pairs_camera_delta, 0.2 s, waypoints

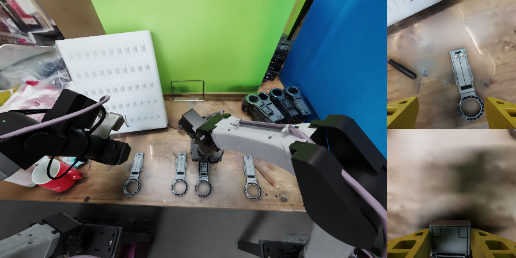R 39 104 611, -2 40 91, 100 7 0, 32. L -236 62 490, 12 21 97, 96 22 -17, 60. Camera 587, -2 -54 -84

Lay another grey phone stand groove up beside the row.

R: position x=+1 y=+0 z=-2 rotation rx=+0.4 ry=-0.1 rz=+0.0 grip=+22 | L: position x=+2 y=-1 z=+0 rotation rx=-0.1 ry=+0.1 rz=+0.6 grip=+1
